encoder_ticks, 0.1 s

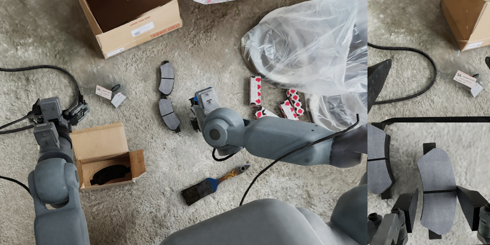R joints -43 56 -36 89 89 -23 54, 394 -135 50, 33 0 -94, -2 -100 0, 46. L joints 70 -74 -23 -101 -15 36 1, 539 201 225, 80 -15 -59, -17 -99 2, 101. Camera 108 32 1445, 20 -8 -98, -36 -93 0
1560,2688,1642,3060,3063,1792,2665,46,2845,1206,1783,903,1878,2459,2058,101

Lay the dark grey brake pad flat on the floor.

1562,2688,1641,3061,3063,1793,2667,1,2845,1206,1783,903,1878,2459,2058,101
